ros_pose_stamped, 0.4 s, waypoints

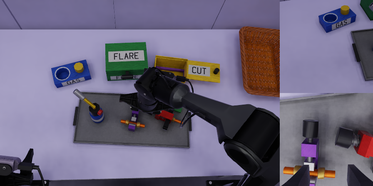R 264 -52 103, 8 3 -100, -15 -99 -5, 40. L 104 296 228, 81 -2 -58, -10 -99 -11, 100. Camera -4 -6 855, 39 -4 -92, -1 -100 4
right_pose: {position: {x: 0.2641, y: -0.0522, z: 0.1030}, orientation: {x: -0.996, y: 0.077, z: -0.039, w: 0.021}}
right_gripper: {position: 0.0400}
left_pose: {position: {x: 0.1037, y: 0.2961, z: 0.2280}, orientation: {x: -0.887, y: 0.070, z: -0.455, w: 0.026}}
left_gripper: {position: 0.0998}

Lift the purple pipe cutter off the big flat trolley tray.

right_pose: {position: {x: 0.2711, y: -0.0211, z: 0.0821}, orientation: {x: -0.993, y: 0.111, z: -0.050, w: 0.013}}
right_gripper: {position: 0.0401}
